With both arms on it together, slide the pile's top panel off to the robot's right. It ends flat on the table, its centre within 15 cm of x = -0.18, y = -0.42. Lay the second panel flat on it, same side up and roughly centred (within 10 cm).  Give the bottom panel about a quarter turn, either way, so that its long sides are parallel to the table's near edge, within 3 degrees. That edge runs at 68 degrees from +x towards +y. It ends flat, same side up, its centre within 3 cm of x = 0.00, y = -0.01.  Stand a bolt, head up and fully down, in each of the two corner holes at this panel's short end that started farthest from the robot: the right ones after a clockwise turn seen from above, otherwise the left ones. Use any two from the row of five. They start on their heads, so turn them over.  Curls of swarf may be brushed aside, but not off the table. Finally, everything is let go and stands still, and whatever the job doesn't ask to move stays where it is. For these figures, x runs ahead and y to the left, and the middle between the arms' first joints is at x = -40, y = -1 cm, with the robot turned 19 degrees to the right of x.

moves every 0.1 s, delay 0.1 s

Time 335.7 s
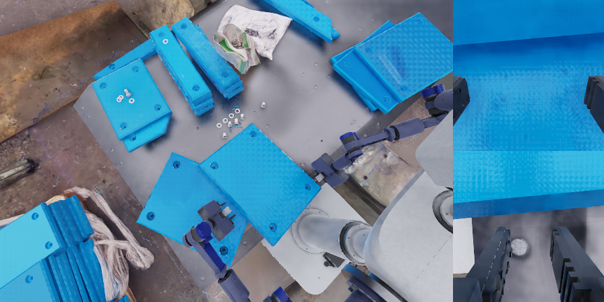C576 R613792286478595478439504579020e706705339 L502771248552577537562496422061e529716163

L494504504517498479494
L496505503513499482494
L496503503511499485495
L496502503508499489500
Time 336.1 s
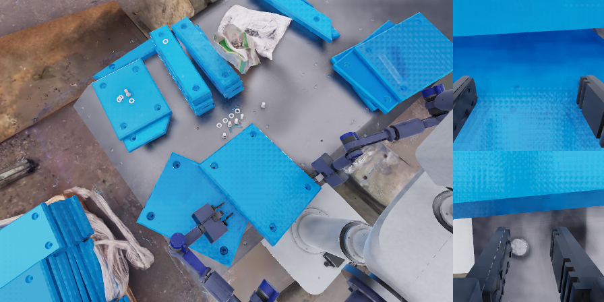C576 R613792286478595478439504579020e706705339 L500774249570548553562496422053e521715166

L497501503506499492500
L499501501503499496500
hold
hold
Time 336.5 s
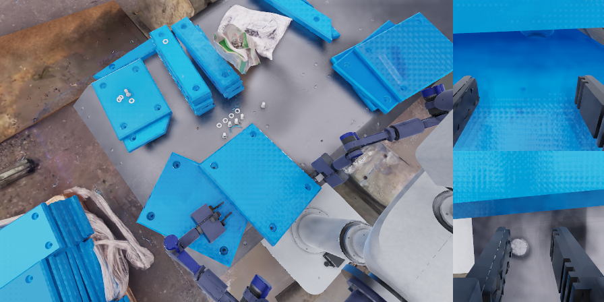C576 R613792286478595478439504579020e706705339 L500774250573537557563496422052e516715169

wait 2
L502502505500498500500
L505504510500495500500
L506505512500494500500
L507505511500495500500
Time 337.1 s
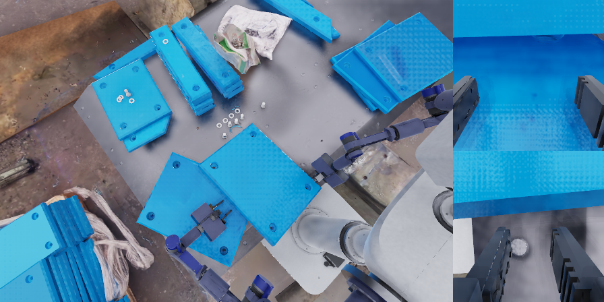C576 R613792286478595478439504579020e706705339 L500775253570537561567497425052e518715169

R499500500 L509503509
L511501508
R498501500 L510500508
R497502500 L510500508
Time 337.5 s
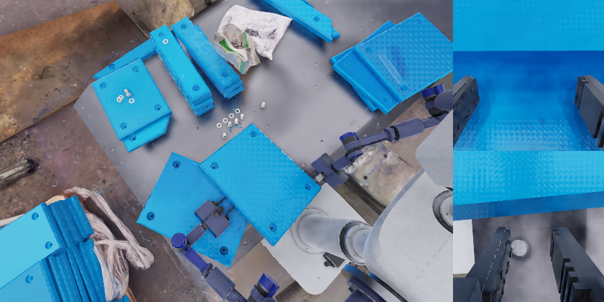C576 R612792286478595478439505579020e705705339 L503776257568537563569497428052e523716170

R497502501 L508500507
R497501501 L507500505
R498501502 L506499504
R499501503 L506498505
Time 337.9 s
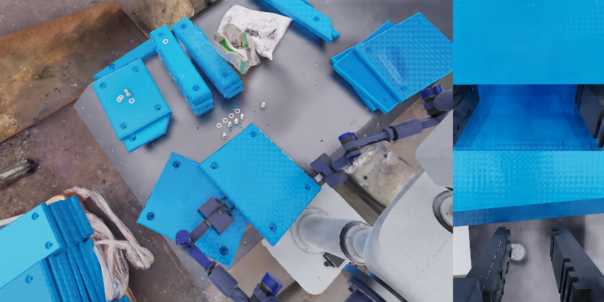C576 R611793286479595478439505579020e705706339 L507776260568537563569497428052e525716171

R500501503 L506496504
R500501502 L505495503
R500501502 L505494504
R500501502 L505493504
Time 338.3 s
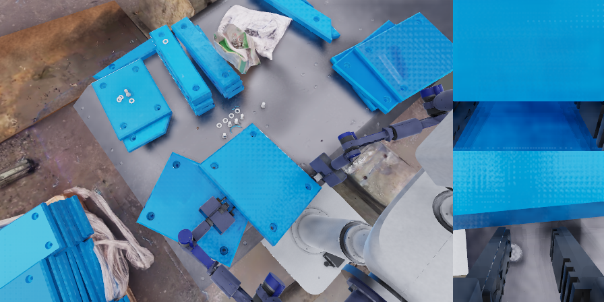C576 R611793287479595478439505579020e704705339 L508776260567539563570497428052e527716170

R500501503 L506492505
R501501503 L507491506
R504500504 L510492508
R507500507 L512493511
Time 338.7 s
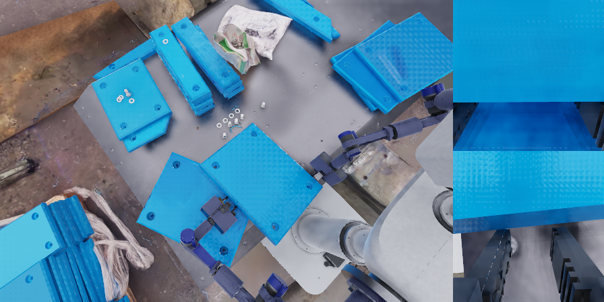C576 R612794288479595478438505579020e706705340 L510775261567540563570496428052e530716170

R513499509 L517495514
R518499510 L520495517
R519500510 L521495517
R518500510 L521495517501501498500
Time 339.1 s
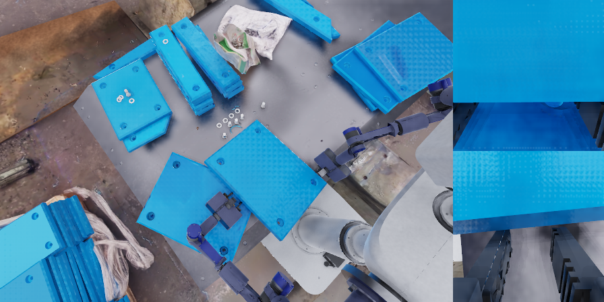C576 R619794293479595479438504579020e710701344 L516774266567540563569496428052e534717172

R519499510 L522495517
R519499509 L522495517501501499500
R519499510 L521495517
R519499510 L521496517501501498500
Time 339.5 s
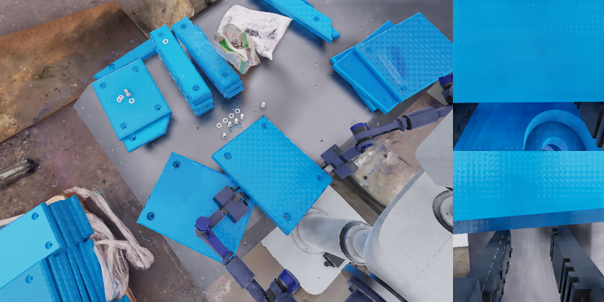C576 R627794298479595479438504579020e717696348 L524774272568540562568496427051e538716175

R519499510 L521496517501502498500
R519500510 L522495517
R518499510 L521495517
R519499510e516487505 L521495517501501499500
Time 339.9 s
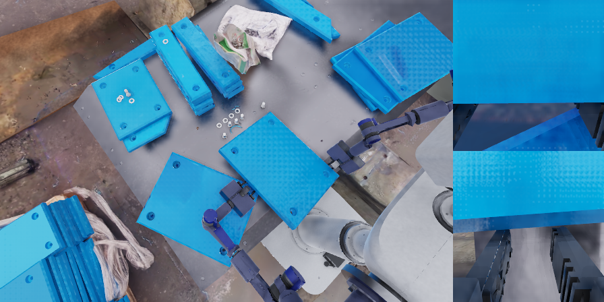C576 R635794303479595479439504579020e724690352 L532774279569540560567496426051e542716179

R519499511e516486504 L522495518
R519499510 L522495517501501498500
R519500510 L522495517501502498500
R519500510 L521496517
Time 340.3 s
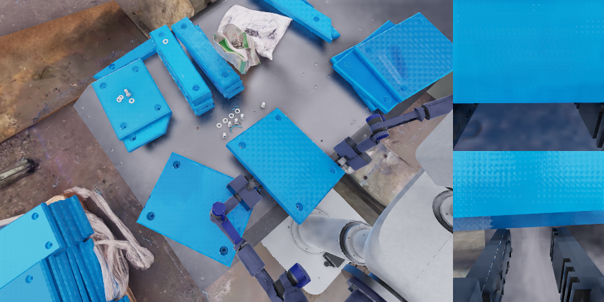C576 R644794307479595478438504579020e730684355 L541774285570540559566496425051e545715182

R520499511 L521496517
R520499511 L522496517501501499500
R519499511 L522496517
R519499511 L521497518501501498500
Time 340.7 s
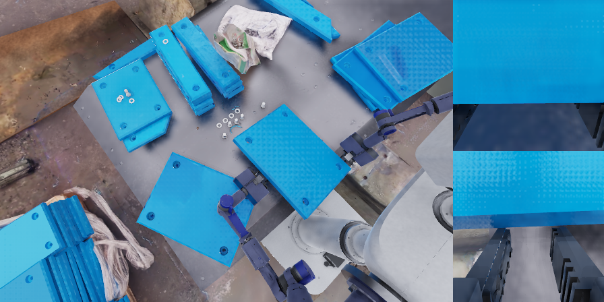C576 R652793312479595479439504579020e734677359 L549775291571540558565496424051e548714186

R519500511 L521497518
R519500512 L521496517500501499500
R518490513 L521496517
R516480513 L521497517
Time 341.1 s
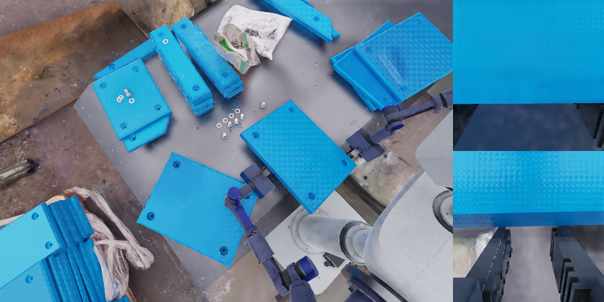C576 R661793317479595479439504579020e738669363 L557776298572540557563496423051e550713190

R511470516 L520498516
R506462518 L518499515
R497462517 L516501513
R488462514 L514503511e497499504
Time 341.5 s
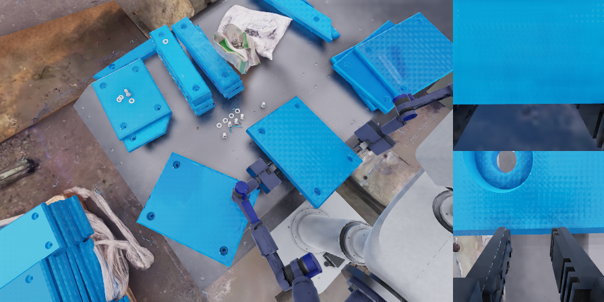C576 R664779323478595478439505579020e741656369 L564778303572540557563496423051e552712194

R479468514501499499507 L509505508500500500500e494500502
R473475516502498498507 L505507505499500501500
R467484515503497498512 L502509502
R465491514503496498510 L500508501499500501500
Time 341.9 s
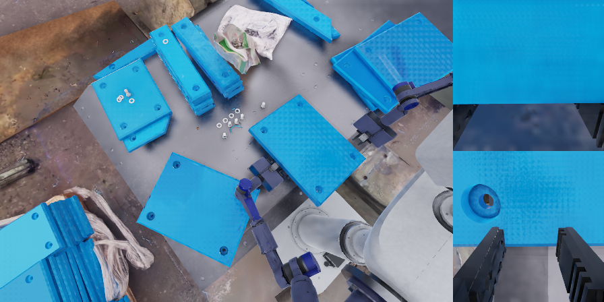C576 R655767329482596479438505578030e738653373 L567782305571542556563496422051e551711195

R464495513502496498514e481533497 L500508500498500502500
R463497512502497498511e478536496 L500509500498500502500
R464498512503497498514 L498509500498500503500
R464497512503496498511 L497508499497500504500
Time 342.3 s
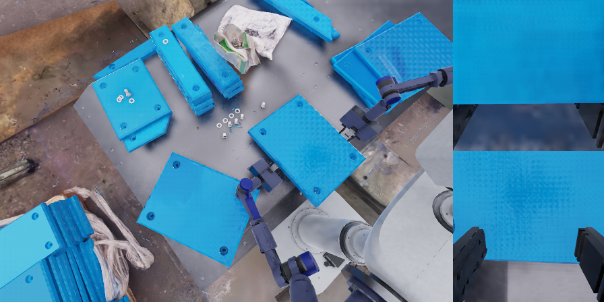C576 R640764334486597482433505574050e729666372 L566788304569547554563496422051e550711196

R463497511502496497514 L496507497496500505500e496502495
R463497512503496497511 L495507496495500506500e496502493
R500500500500500500500 L500500500500500500500
R500500500500500500500 L500500500500500500500
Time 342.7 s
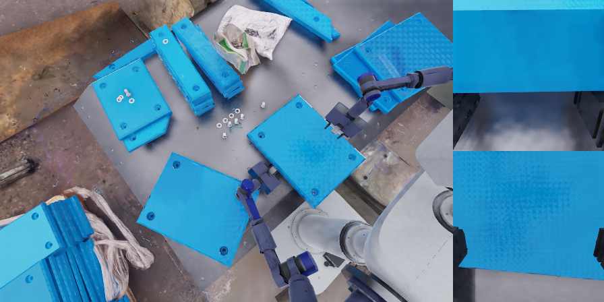C576 R627764338490598485430504571067e716677373 L565795301567554552563496422051e549712196

R495500505 L501497503
R492499501 L502493504
L500490499
L499496498
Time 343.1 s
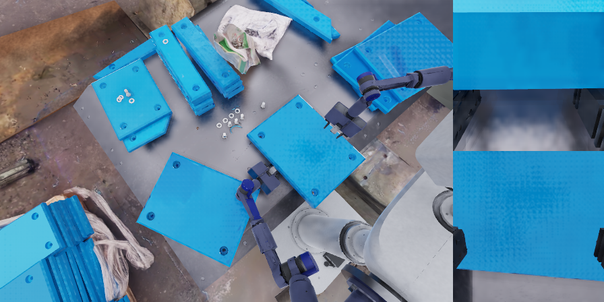C576 R626763339491598485429504571067e716677373 L564795300566554551563496423050e550712196

L504498497
L505488506
L503494503
L502503502
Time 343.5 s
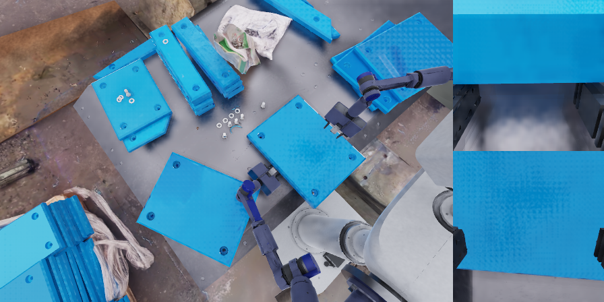C576 R626763339491598485429504571067e716677373 L564795299566555551563496423051e551712194

L501507503
L497500499
L505496507
L503496503
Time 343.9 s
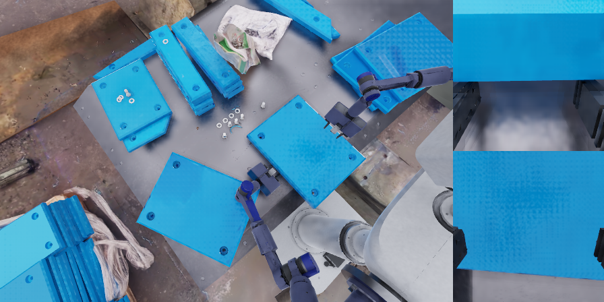C576 R626763339491598485429504571067e716677373 L564795299567554551563495423050e550712195

L501498502
L502498502
L502498502
L502498502
L499496501499500502500
L496494501498500504500
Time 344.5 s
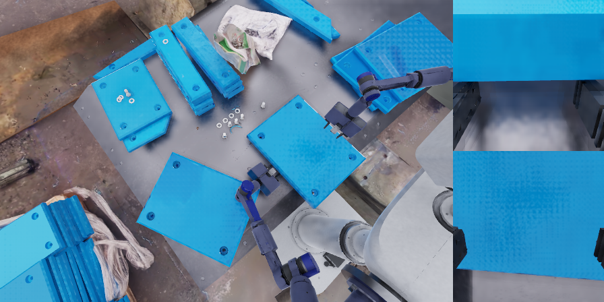C576 R626763339491598485429504571067e716677373 L564795299566555551563495423050e550712195

L496494501498500504500
L500500500500500500500
L500500500500500500500
L501494509
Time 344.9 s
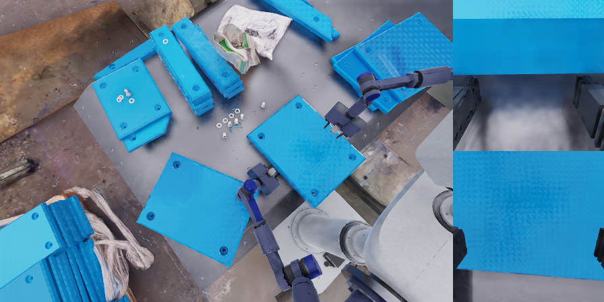C576 R626763339491598485429504571067e716677373 L563795298564560549563495423050e552712194

L501499503
L500498501
L499497496
L499498497
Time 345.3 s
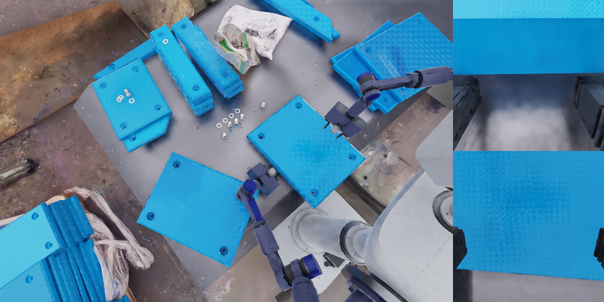C576 R626763339491598485429504571067e716677373 L562795298564560549563495423050e552712194

L500500500
hold
L501499502
hold
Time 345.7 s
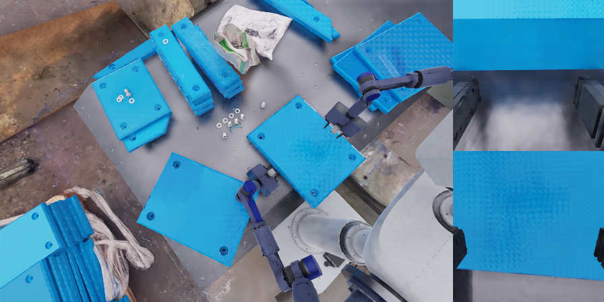C576 R626763339491598485429504571067e716677373 L562795298564559549564496423050e552712193

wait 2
L501499501498500503500
L501499502495500506500
L502499502493501508500
L502499501493501510500
L502499502493500510500
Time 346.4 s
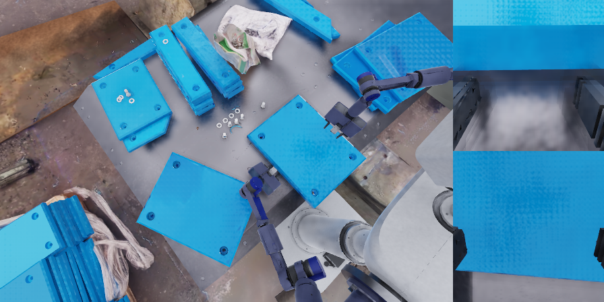C576 R626763339491598485429504571067e716677373 L562795298558570543563495423050e554711194

L502499502492500510500e501499501
L502499502492501510500e498499502
L502499501493501510500
L502498502493501510500
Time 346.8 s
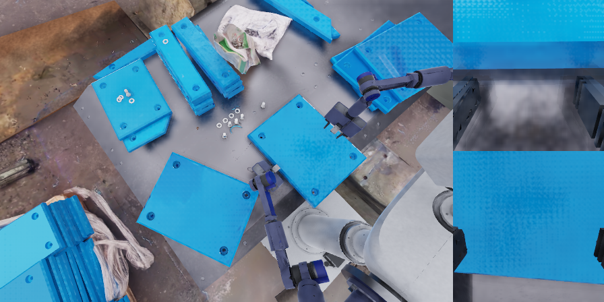C576 R626763339491598485429504571067e716677373 L562796298546583533564495423050e556710195

L502498503493501510500
L500499501494501508500
L499498500495501506500e491500504
L496498498497501505500e488503499
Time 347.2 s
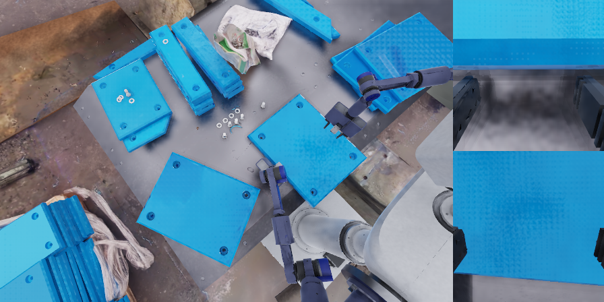C576 R626763339491598485429504571067e716677373 L562795298534591523564496424050e558708198

L493498495498501503500
L493493495498500502500
L494488496
L495476497
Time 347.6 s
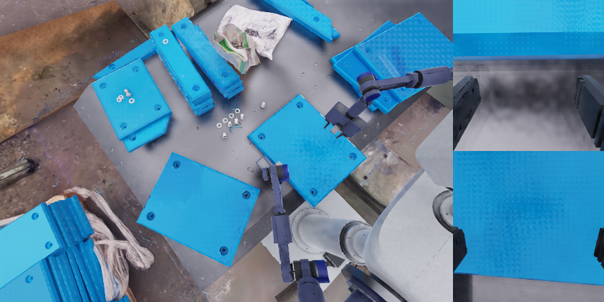C576 R626763339491598485429504571067e716677373 L560792298531593521564497423050e555709198

L496466497e494503493
L496462497e492503494
L493460497
L495466498
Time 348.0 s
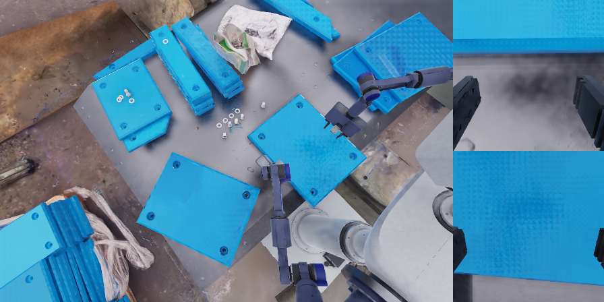C576 R626763339491598485429504571067e716677373 L558777297530593521564497423050e554710196

L497472498
L499485499
L500497500e494501500
Le493501499
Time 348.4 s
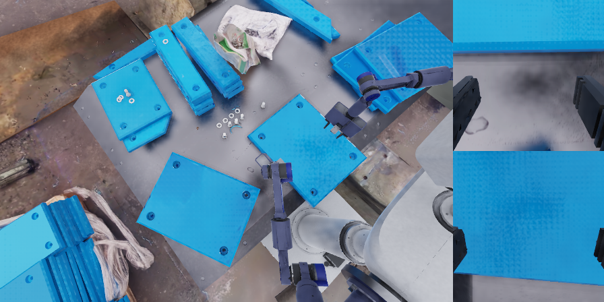C576 R626763339491598485429504571067e716677373 L557767296530593521564497423050e554710196

hold
hold
hold
R490500495500499500500 L489500500500495501500
R481500489499498501500 L479501500500490501500
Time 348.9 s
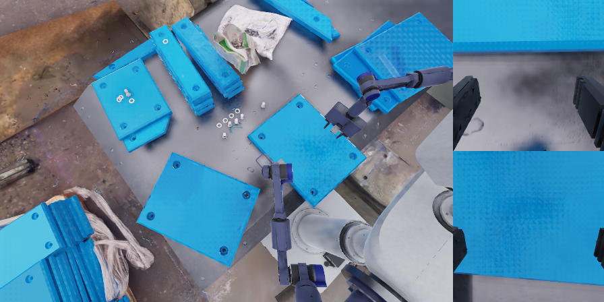C576 R626764339491598485429505571067e714678372 L556768295530593521565496424050e553710195

R470500483498497501500 L467501498501485501500
R462501480498496501500 L458501498501481501500
R456501476498496502500 L448501497501476501505
R454501474498496502500 L440501497502472501505e490505489
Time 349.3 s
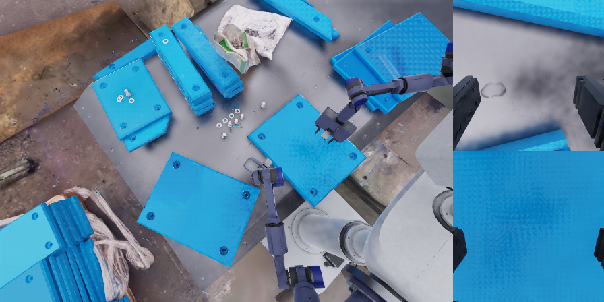C576 R613764331491598482426505567067e702686369 L540768295522593529582498443052e551711192

R452500473498495502500 L438502497502472501505e489504492
R452500474498495502500 L436502497501472501500
R452500473498495502500e455520477 L437501497501471501505
R452501473498495502500e456518475 L436500497501471502500
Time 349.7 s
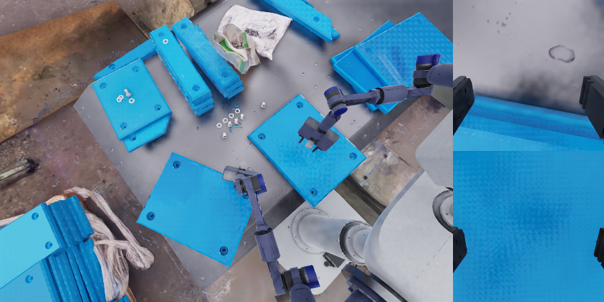C576 R593765320490597479421505561067e683695362 L513769293506593537599500484059e548713190

R452500472497496502500 L437500497501472502500
R453500472497496502500 L436501497502471502500
R453500474498495502500 L436500498502471502506
R453500474498495502500 L436500497501472501506
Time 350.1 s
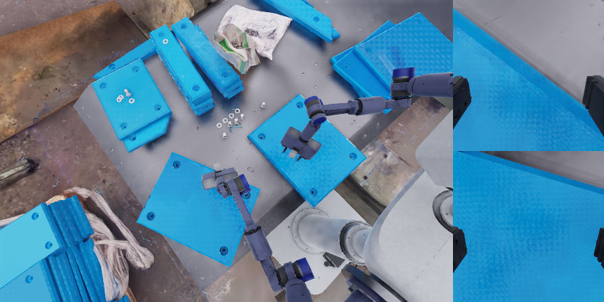C576 R573766309489596475417505555067e664700352 L485769291487592537596502529063e544713193

R453500473498496502505 L437499498502472501505
R453500473498496501505 L436499498502471502500
R452500473498495501500 L436500497501472502500
R453501474498495502500 L438500498501473502500
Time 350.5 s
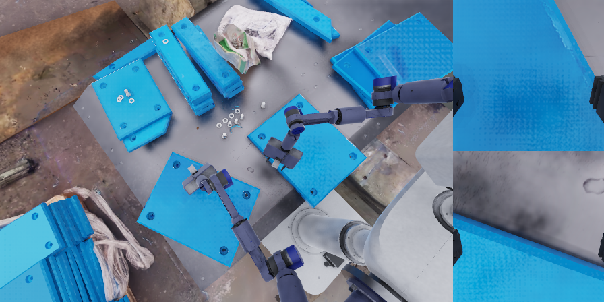C576 R553767298489595471413505549072e645699342 L458770290470591529573502568069e536711202

R453500473498496502500e458489468 L445498499501476502505
R454500474498496501500e457485466 L454499498501480501505
R458500476498496501500 L465498499501485501500
R460499477498496502500 L474498500500490501500
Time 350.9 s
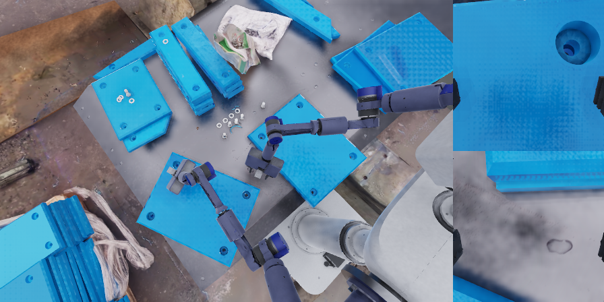C576 R534767287489594468410504542072e627693329 L437770288460590519545502589073e525707210

R469500481498497501500 L487498500500495501500
R476497485498498501500 L496498501
R489499493
R496498497
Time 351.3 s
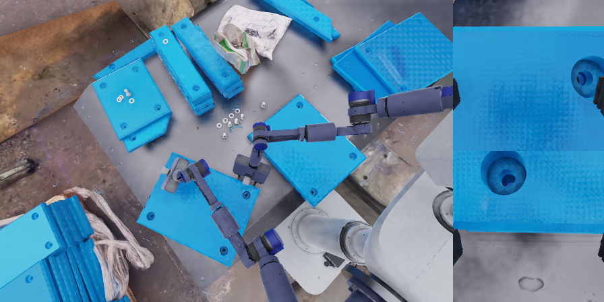C576 R521767279489593465408504538072e615685321 L431770289458589516539502592073e521705213

hold
hold
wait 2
R507509504502500499477 L488502498
R514519508504500499477 L477504496501500501500
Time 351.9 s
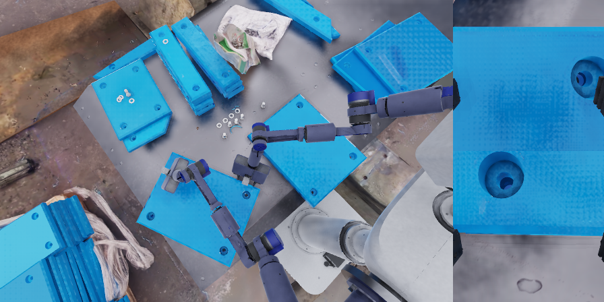C576 R521767280489593466408503539066e614684320 L430770288458590516539502592073e520705213

R516526508504500498463 L462506494
R515528507504500498471 L452508493501500502500
R509525503503500499481 L452509493502500502500
R503521499501500500492 L457510494502500502500
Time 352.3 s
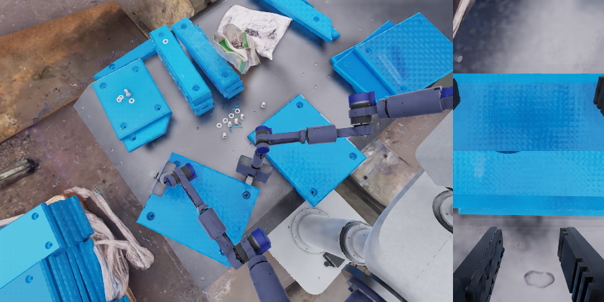C576 R527778283491595471408503539026e616687320 L414774286456588517539501592073e509703212

R501520498 L473515495
R500519496 L485518497
R500510497 L494521498
L500522498
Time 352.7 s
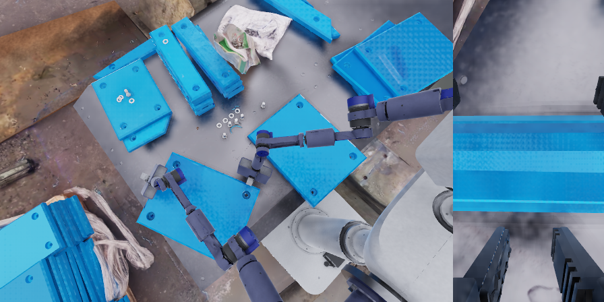C576 R528787283491596472408503539021e615686318 L404781284455588519539501592073e501699213

L502520498
L502520498
R499500499 L503511498499501499500
R498500497 L505501498498501497500
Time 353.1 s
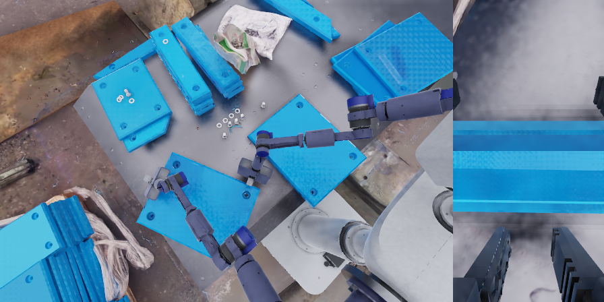C576 R528787282491596472408503539021e615686317 L405790283456588518539501592073e499698213

R498499496 L506500497499500497500
R499499496 L506500498499500497500
R498500496 L506499498498500497500
R498500496 L505499498499500497500
